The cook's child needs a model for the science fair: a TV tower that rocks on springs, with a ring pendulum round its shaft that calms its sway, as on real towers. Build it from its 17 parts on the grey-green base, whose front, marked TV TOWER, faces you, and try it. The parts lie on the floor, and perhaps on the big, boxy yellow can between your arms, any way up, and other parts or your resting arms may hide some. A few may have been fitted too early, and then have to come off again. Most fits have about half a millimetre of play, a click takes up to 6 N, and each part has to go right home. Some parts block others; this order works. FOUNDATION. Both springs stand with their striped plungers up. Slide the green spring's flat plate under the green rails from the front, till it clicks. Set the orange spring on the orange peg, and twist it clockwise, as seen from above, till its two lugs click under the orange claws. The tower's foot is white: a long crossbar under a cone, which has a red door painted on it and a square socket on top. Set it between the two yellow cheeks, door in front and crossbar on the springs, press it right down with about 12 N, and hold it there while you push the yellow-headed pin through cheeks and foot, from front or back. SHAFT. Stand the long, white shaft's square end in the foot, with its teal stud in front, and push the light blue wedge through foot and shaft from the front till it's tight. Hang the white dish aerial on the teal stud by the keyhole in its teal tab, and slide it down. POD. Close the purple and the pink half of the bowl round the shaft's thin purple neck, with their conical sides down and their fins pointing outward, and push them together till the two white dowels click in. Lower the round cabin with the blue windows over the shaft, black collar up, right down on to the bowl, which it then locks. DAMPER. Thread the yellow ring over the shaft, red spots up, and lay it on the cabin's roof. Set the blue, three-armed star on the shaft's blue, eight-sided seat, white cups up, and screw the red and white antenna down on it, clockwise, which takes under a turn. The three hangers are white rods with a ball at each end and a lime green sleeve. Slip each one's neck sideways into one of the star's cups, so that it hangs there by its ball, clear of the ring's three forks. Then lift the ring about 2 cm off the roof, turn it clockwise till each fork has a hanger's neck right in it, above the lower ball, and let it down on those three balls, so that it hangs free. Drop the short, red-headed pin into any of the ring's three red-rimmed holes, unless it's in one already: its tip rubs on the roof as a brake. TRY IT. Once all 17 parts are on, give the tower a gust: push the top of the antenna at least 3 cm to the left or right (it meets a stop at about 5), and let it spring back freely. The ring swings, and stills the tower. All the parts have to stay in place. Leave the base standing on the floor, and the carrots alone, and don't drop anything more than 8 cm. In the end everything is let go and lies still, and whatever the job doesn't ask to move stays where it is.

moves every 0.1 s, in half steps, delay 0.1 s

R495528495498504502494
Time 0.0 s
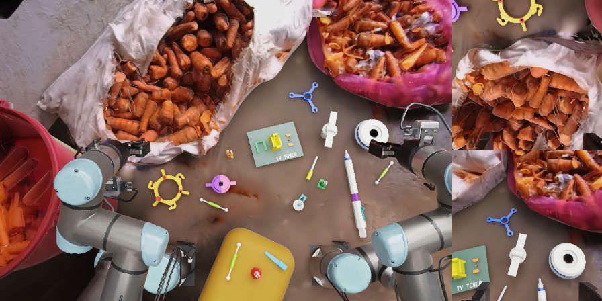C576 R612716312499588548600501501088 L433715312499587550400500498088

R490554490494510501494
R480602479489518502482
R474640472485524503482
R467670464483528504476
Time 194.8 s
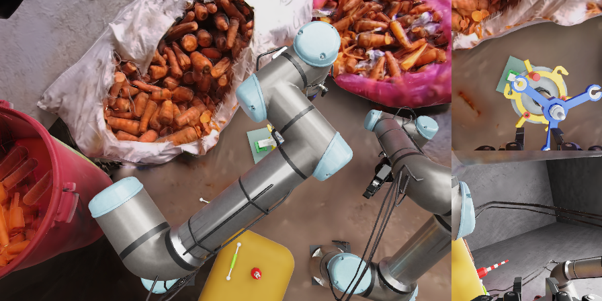C576 R613758278433465434511408538027 L541696331521598500575484564029

R430462400634472579500 L300380523461446389512
R429462406629464584500 L300380525463446389507
R426462410626456586500 L300380525463446389500
R425462413619448590500 L327394521470452405500
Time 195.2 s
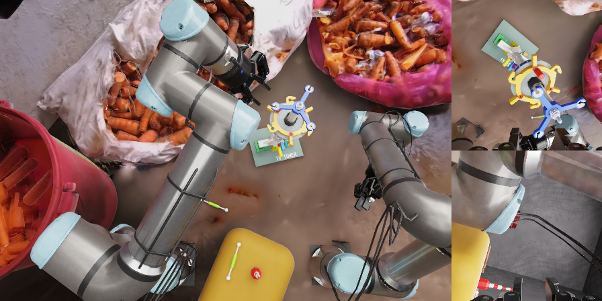C576 R604753266450489414541410488027 L517682334562578494547469583041

R422464417614440593500 L352410518475460419500
R420464420603430597500 L397436512484472445500
R417464422596422600500 L435458506489482465500
R416466426583414603500 L465476502494490480500
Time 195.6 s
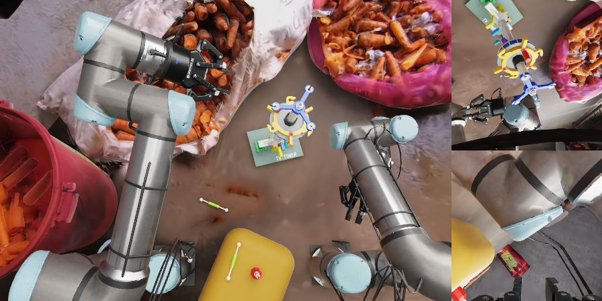C576 R595749256472517405576444468027 L501673337584555499523466591041

R416466428575406605500 L482486500498496491500
R415468430562400606500 L492492500
R415468434554394605500 L496496499
R414468437544388604500
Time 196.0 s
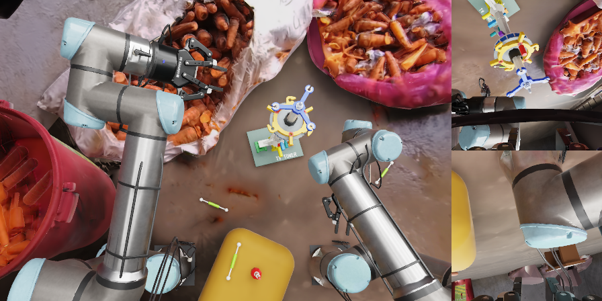C576 R584745248497540408599490493027 L499671337586551500520467592041

R413466441536384602500
R409466447531380601500
R407464450525378600500
R401464455521374597500
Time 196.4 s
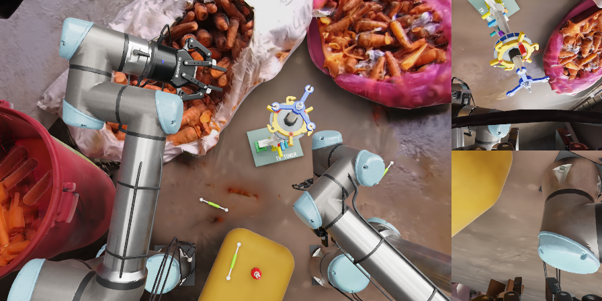C576 R574741241519557420587528541027 L499671337586551500520467592041

R397462458520374595500
R394464460518372592500
R390464461517370590500
R388468460515368587500
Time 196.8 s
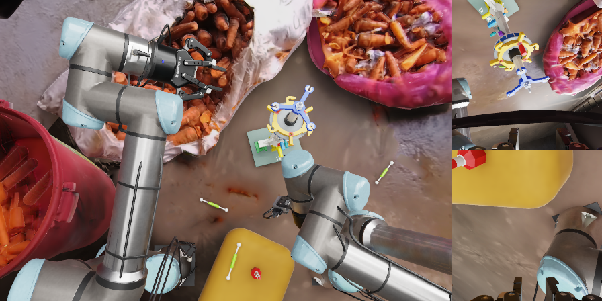C576 R562737237531573440539548578027 L499671337586551500520466592041

R388472460516366586500
R388480458516364582500
R389486457519362578500
R390494453520360574500
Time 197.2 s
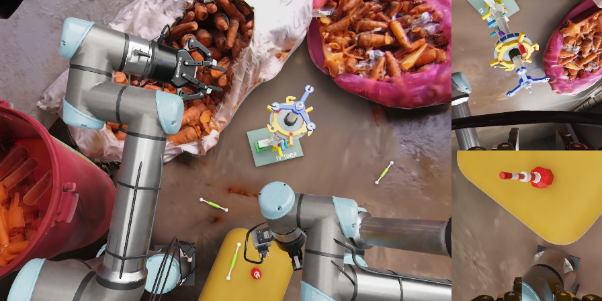C576 R548735232530588463474545585027 L499671337586551500520466592041

R389500448523360571500
R390506440524358567500
R394512433526360565500
R408514436525376555500
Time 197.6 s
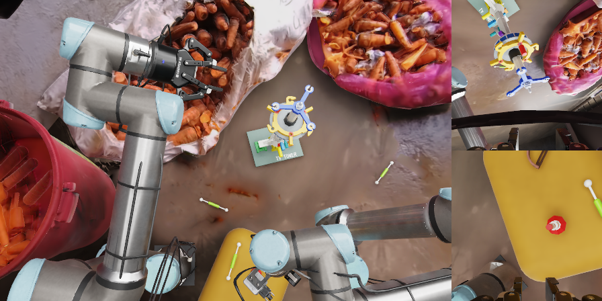C576 R535735226517598487420522556027 L499671337586551500520466592041

R421514441522394546500
R446510457515426532500
R465506472510454521500
R481502483506474512500
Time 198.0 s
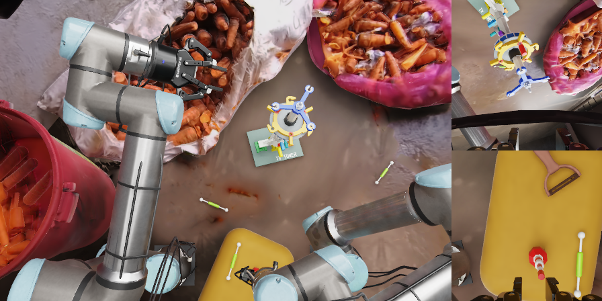C576 R526737220502600499402502521027 L499671337586551500520466592041

R492500492503488507500
R497500497502494502500
hold
hold
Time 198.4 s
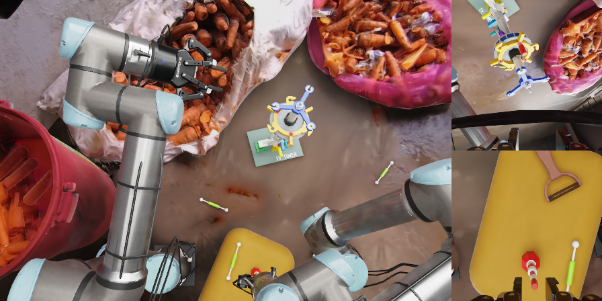C576 R525737219500600501401500515027 L499671337586551500520467592041

hold
hold
R500524500
R500550502498500500500
R500562502
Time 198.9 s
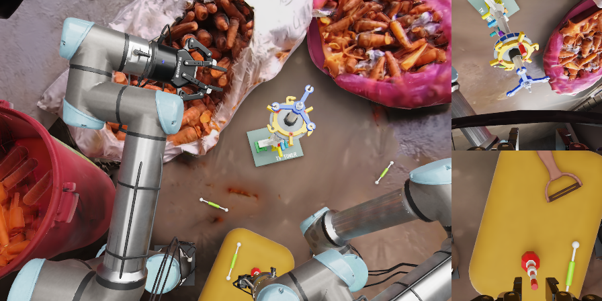C576 R525738219500600501401500515027 L499671337586551500520467592041

R500566502
R500550500
R500532500
R500518500500500500473
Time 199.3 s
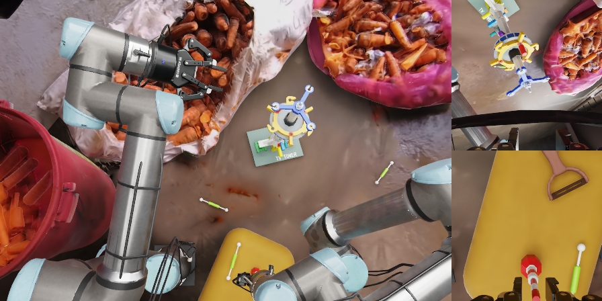C576 R525745219500600500401500515027 L499671337586551500520467592041

R500508500500500500473
R500504500500500500473
hold
R500502500500500500484
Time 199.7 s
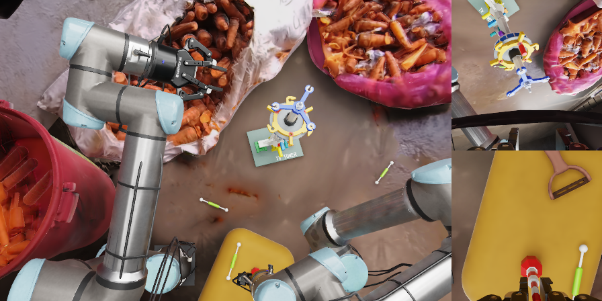C576 R525746219500600500401500514008 L499671337586551500520467592041

R500500500500500500492
R500500500500500500492
R500500500500500500492
R502470502
R501442504
R507418532500508500492
R513404560500516500492
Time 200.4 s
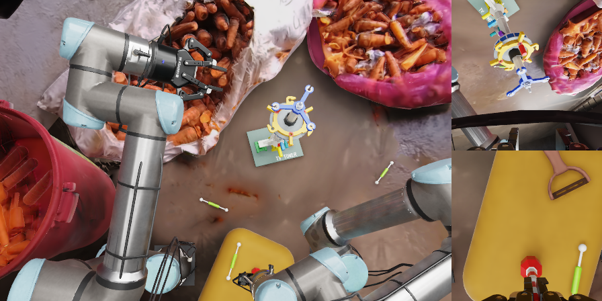C576 R525743220500600500401500515008 L499671337586551500520467592041

R526400604500528500492
R534402641500538500492
R542402667500546500492
R547404685498550502492
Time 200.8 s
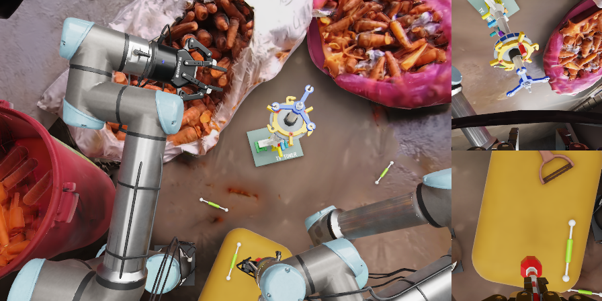C576 R528731233500600500404500526008 L499671337586551500520467592041

R549404693498552502492
R550406696498552502492
R552406698500552502492
R552406698500552500492
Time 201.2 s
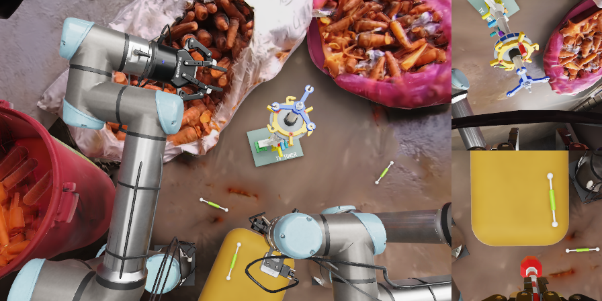C576 R533720256499600499411500546008 L499671337586551500520467592041

R551406700500552500492
R551406700500552500492
R553406701498552502492
R553406703498554502492
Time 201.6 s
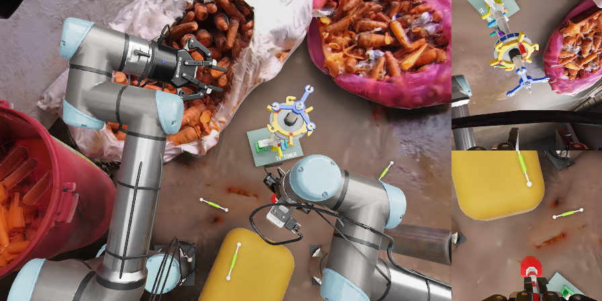C576 R539708280499600500424500564008 L499671337586551500520467592041

R553406703498554502492
R553408703500554502492
R553408703500552502492
R553408701500552500492
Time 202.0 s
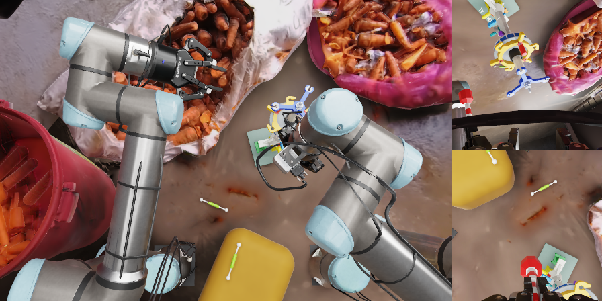C576 R545697304498600499440500580008 L499671337586551500520467592041

R551410700500552500492
R552412698498552500492
R545442666498544500492
R538472634500536502492
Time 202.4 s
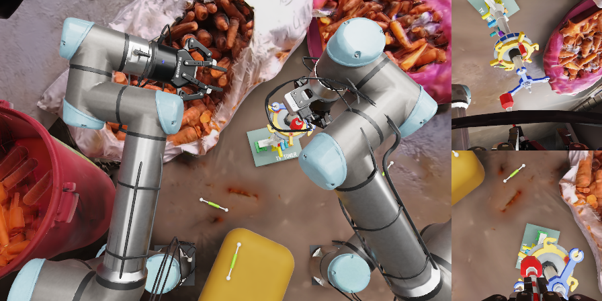C576 R550686327498600499458500591008 L499671337586551500520467592041

R525490588500524502492
R515500553500514502492
R508502528500508500492
R503500513
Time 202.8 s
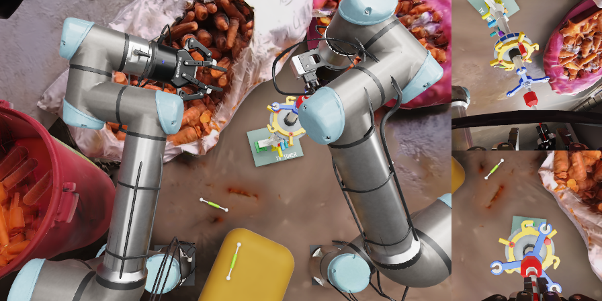C576 R553685338498600499467500594008 L499671337586551500520467592041

R503500507
hold
hold
hold
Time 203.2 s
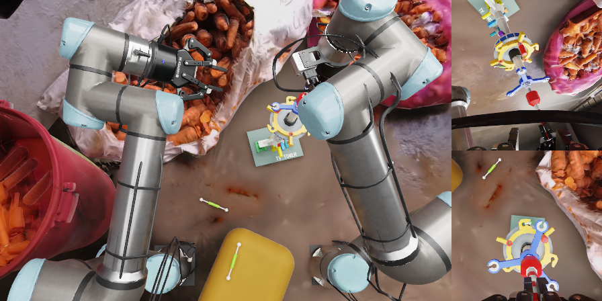C576 R554685338498600499468500595008 L499671337586551500520467592041

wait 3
R500502498
R501504496500498502492
R501508496
R501510496
R500516498
R500522498
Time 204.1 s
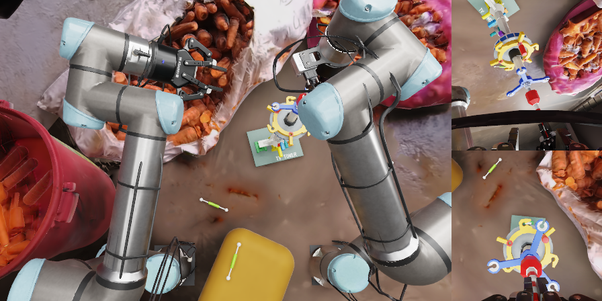C576 R554686338497600499467500594008 L499671337586551500520467592041

R498524498
R498524498
R498522498
R498518500
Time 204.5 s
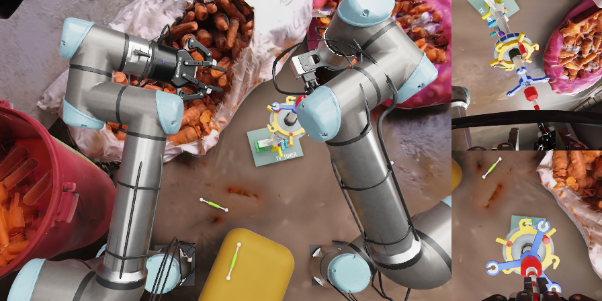C576 R554689338497600499467500594008 L499671337586551500520467592041

R498516500
R498514500
R500514500
R500514498
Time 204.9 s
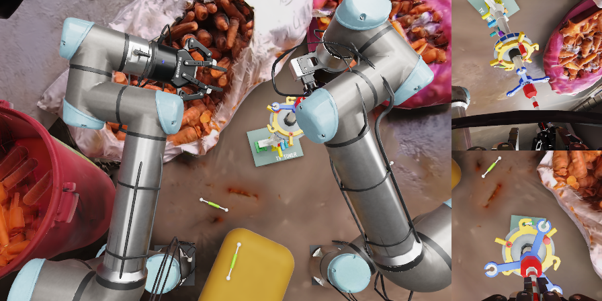C576 R554691338497600499467500594008 L499671337586551500520467592041

R500510498
R500506498
hold
hold
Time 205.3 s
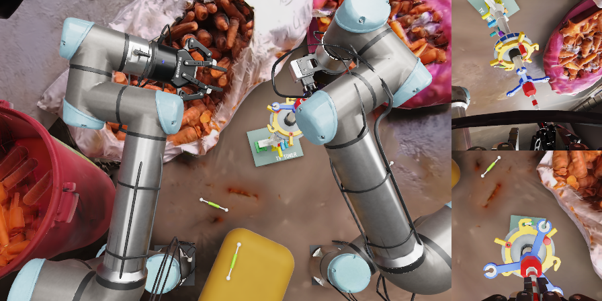C576 R554692338497600499467500594008 L499671337586551500520467592041

hold
hold
R498502500498524500492
R500502500498548500492
R500504500496588499492
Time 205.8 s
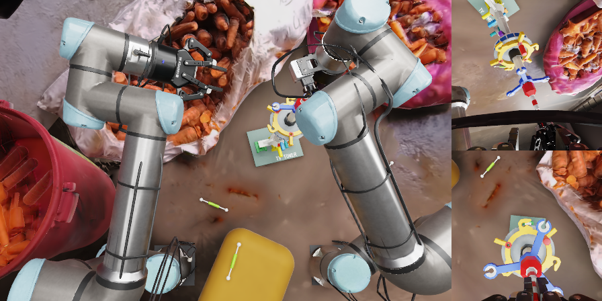C576 R554692338497600499472500596008 L499671337586551500520467592041

R500504500496620499492
R500506500496644499492
R500506500496660499492
R500506500496668499492
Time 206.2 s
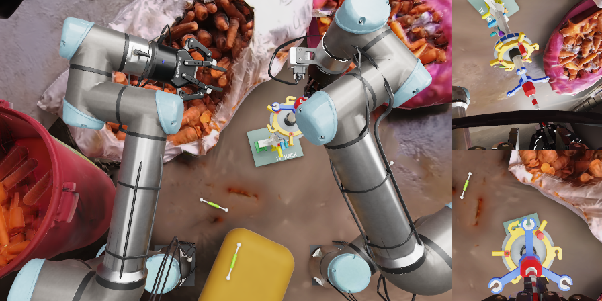C576 R554693338497600500522501598008 L499671337586551500520467592041

R500506500494672499492
R500504500494674499492
R500504500494676499492
R500504498494676499492
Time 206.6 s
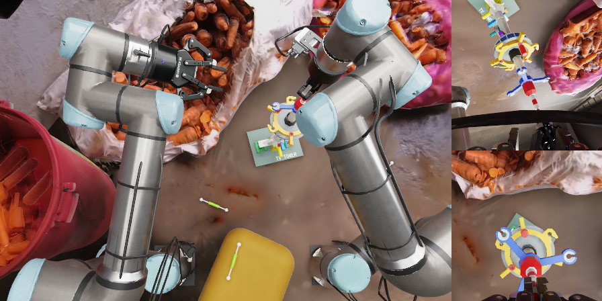C576 R554693338497600500580503560008 L499671337586551500520467592041

R500504498494678499492
R500504498494680499492
R500504498494682499492
R500504498496682499492
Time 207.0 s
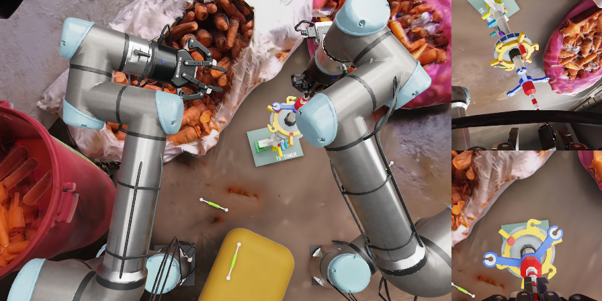C576 R554693338497600500600503494008 L499671337586551500520467592041

R500504498496684499492
R500504498496686499492
R500504498494688499492
R500504498494690499492
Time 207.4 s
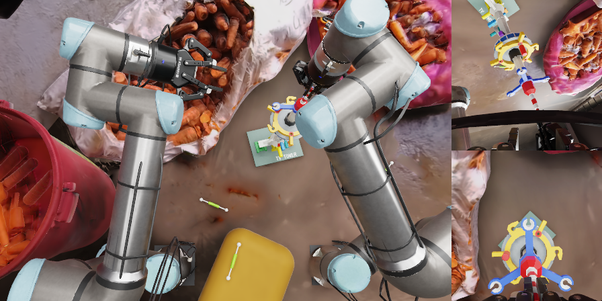C576 R554693338497600500572502431008 L499671337586551500520467592041

R500504498494690499492
R500504498494692499492
R498504500494694499492
R498504500494696499492
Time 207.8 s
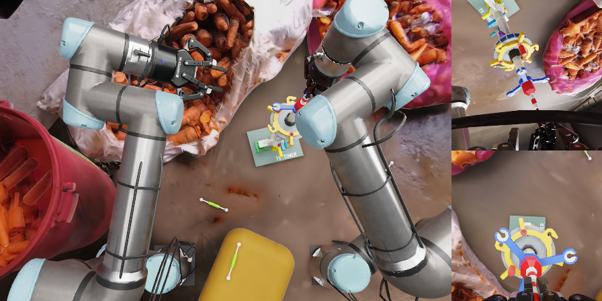C576 R554694338498600500510500401008 L499671337586551500520467592041

R498504500494696499492
R498504500494696499492
R498504500494694499492
R498502500494672499492
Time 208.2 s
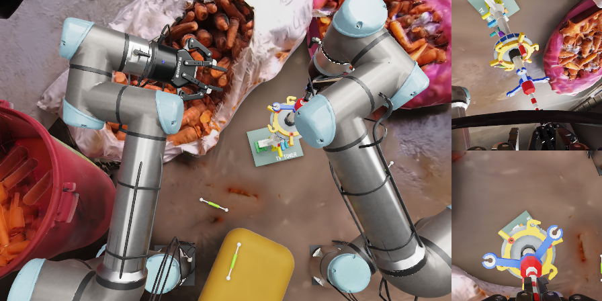C576 R554694338498600499443498418008 L499671337586551500520467592041

R498502500496650499492
R498502500496608499492
R500502500498570500492
R500502500498538500492
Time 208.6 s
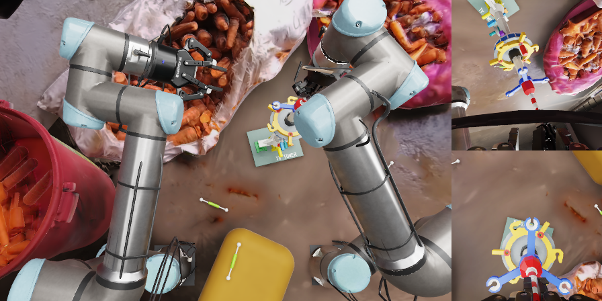C576 R554694338498600499408498461009 L499671337586551500520467592041

R500502500498518500492
R500502500500508500492
hold
hold
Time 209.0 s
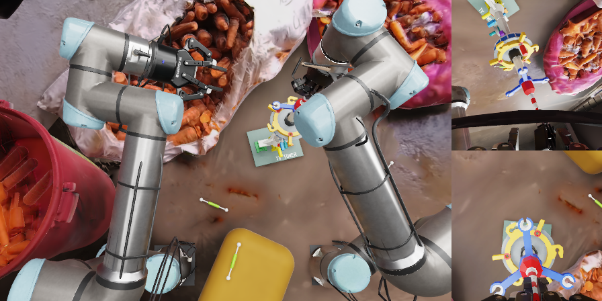C576 R554694338498600499405498469009 L499671337586551500520467592041

hold
hold
hold
R500502500500500500518
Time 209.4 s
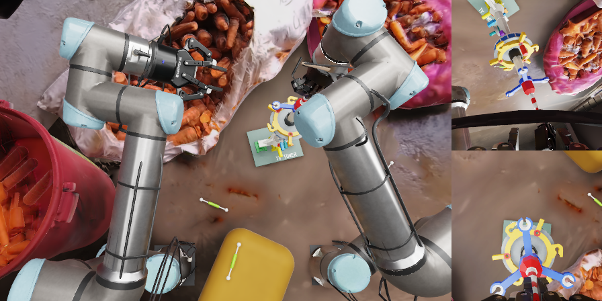C576 R554694338498600499405497469009 L499671337586551500520467592041

R500502500498500500518
R500502500498500500518
R500502500498498500518
R500500500500498500512
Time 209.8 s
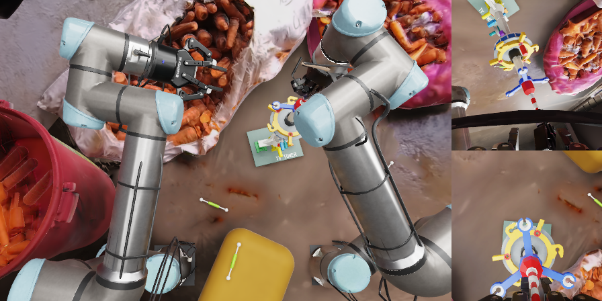C576 R554694338498600499405498470027 L499671337586551500520467592041

hold
R500466500
R500432498
R503434462501482506500
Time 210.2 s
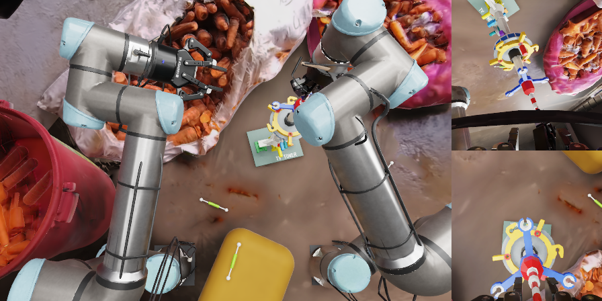C576 R554692338498600499405497469026 L499671337586551500520467592041

R503448423500466510500
R504494374500444518500
R504532335501428525500
R501566312502416529500
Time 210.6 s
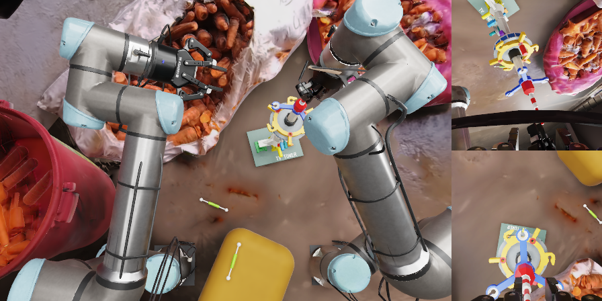C576 R554688328493600498411493454026 L499671337586551500520467592041

R500588299501410531500
R491602293503404533500
R485612292502400535500
R475618293502396537500
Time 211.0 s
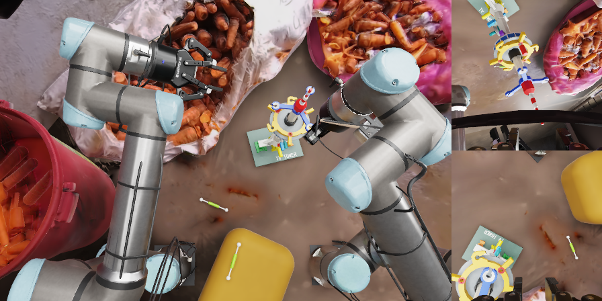C576 R554698304481598493436483425026 L499671337586551500520467592041

R464622295502392537500
R453626301502388537500
R444628305501386539500
R432630310501384539500
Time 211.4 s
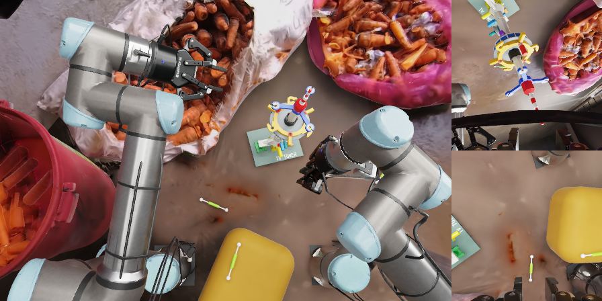C576 R549712280472594483479477405026 L499671337586551500520467592041

R423632315501382541500
R410634324501380541500
R399636332501378541500
R385636345501376543500
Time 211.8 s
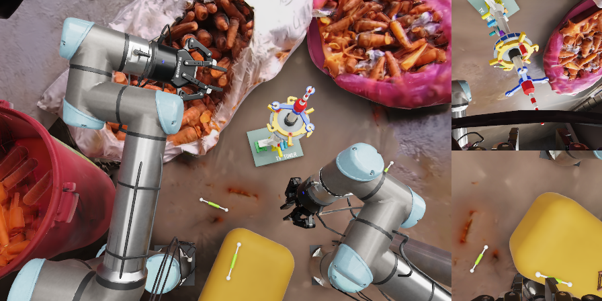C576 R539728258468589468531478407026 L499671337586551500520467592041

R373636354501376543500
R363634371501378541500
R354634383501380541500
R370616403500396535500
